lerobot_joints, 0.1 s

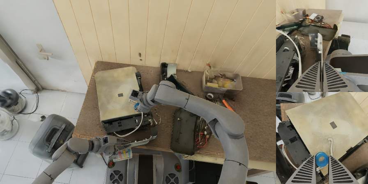R joints 16 -23 -80 -96 73 -79 5, 545 70 225, 26 28 -92, 94 -30 17, 35. L joints 106 62 -14 -131 -27 23 -49, 343 113 131, 24 -74 -63, -96 -27 -4, 6. Camera 40 49 1277, 50 2 -87, 6 -100 1
{"right_j1.pos": 16.2, "right_j2.pos": -23.3, "right_j3.pos": -80.1, "right_j4.pos": -96.4, "right_j5.pos": 72.8, "right_j6.pos": -78.6, "right_j7.pos": 4.7, "right_grip.pos": 29, "left_j1.pos": 105.8, "left_j2.pos": 62.2, "left_j3.pos": -14.0, "left_j4.pos": -131.1, "left_j5.pos": -26.8, "left_j6.pos": 22.8, "left_j7.pos": -49.2, "left_grip.pos": 5}

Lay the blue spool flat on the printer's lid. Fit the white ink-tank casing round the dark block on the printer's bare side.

{"right_j1.pos": 16.2, "right_j2.pos": -19.6, "right_j3.pos": -81.6, "right_j4.pos": -93.5, "right_j5.pos": 74.8, "right_j6.pos": -77.0, "right_j7.pos": 1.6, "right_grip.pos": 20, "left_j1.pos": 105.8, "left_j2.pos": 62.2, "left_j3.pos": -14.0, "left_j4.pos": -131.1, "left_j5.pos": -26.7, "left_j6.pos": 22.8, "left_j7.pos": -49.2, "left_grip.pos": 0}
